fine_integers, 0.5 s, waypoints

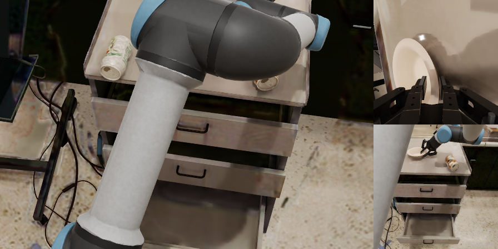R 811 50 796, 18 67 -72, -19 -69 -70, 22. Camera -247 -56 1764, 59 7 -80, 12 -99 0
81087,4952,79573,-23537,3105,-1260,2202

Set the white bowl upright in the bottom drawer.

81056,5157,79198,-23533,3133,-1270,2097
